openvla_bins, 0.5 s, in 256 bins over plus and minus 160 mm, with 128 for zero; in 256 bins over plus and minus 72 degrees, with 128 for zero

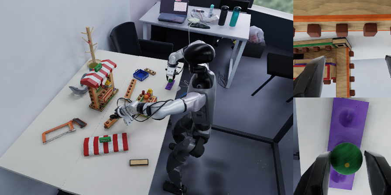R 172 -126 1463, -7 87 50, -96 -19 20, 30. L -187 100 1186, -58 22 79, -58 57 -58, 57. Camera 972, 0 -72 -70

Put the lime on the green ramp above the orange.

61 135 42 122 103 106 59 128 128 128 128 128 128 178
